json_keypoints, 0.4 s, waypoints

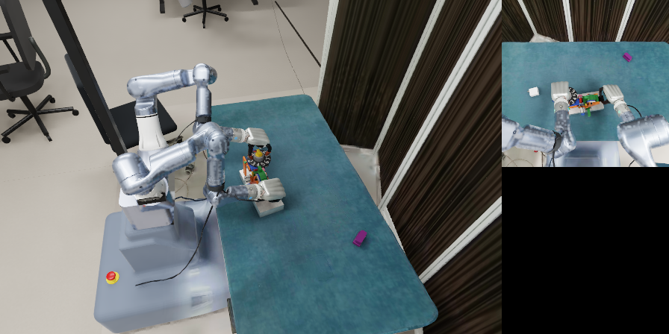R 426 -97 140, -13 70 -71, 98 18 0, 0, tips -16 102 94, -37 109 127, -34 77 77, -48 82 64, -65 80 58. L 431 80 171, 3 -17 -98, 99 17 0, 60, tips -3 88 128, 11 136 149, 13 82 72, 32 78 72, 49 80 66. Camera 225 -829 1142, 12 65 -75, 98 -19 -1
{"right": {"points": [441.7, -180.2, 224.5, 416.1, -98.6, 139.7, 435.9, -95.0, 139.6], "thumb": [-15.9, 102.1, 94.2], "index": [-37.5, 108.5, 127.5], "middle": [-34.3, 77.5, 77.2], "ring": [-47.5, 81.6, 64.4], "little": [-65.3, 80.3, 58.2]}, "left": {"points": [428.3, 100.9, 289.0, 470.8, 86.6, 170.7, 392.1, 73.5, 170.9], "thumb": [-3.5, 88.2, 127.7], "index": [11.2, 135.9, 148.5], "middle": [13.1, 81.6, 71.5], "ring": [32.4, 78.4, 72.2], "little": [49.3, 80.3, 65.6]}}

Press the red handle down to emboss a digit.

{"right": {"points": [441.1, -184.6, 212.6, 415.5, -105.3, 125.6, 435.2, -101.7, 125.4], "index": [-37.4, 108.3, 127.4], "middle": [-34.2, 77.5, 77.0]}, "left": {"points": [428.2, 100.7, 289.0, 474.0, 87.3, 170.7, 388.7, 72.9, 170.9], "thumb": [-3.5, 88.9, 127.1]}}
